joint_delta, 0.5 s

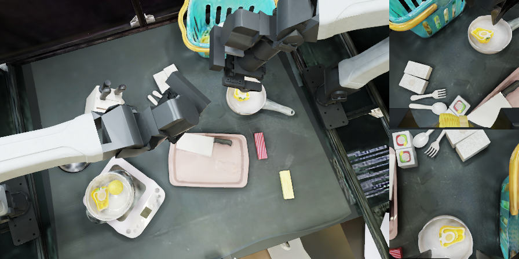R joints -20 79 57 -50 -1 -2, 102 -227 106, 12 29 -95, 93 -37 0, 67. L joints -3 114 93 -37 -22 -18, 57 -9 112, 39 -48 -79, -87 -47 -14, 36. Camera -116 -4 723, 21 -8 -97, -34 -94 0

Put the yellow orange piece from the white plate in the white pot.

R509467396567503512499 L480367351530627701489
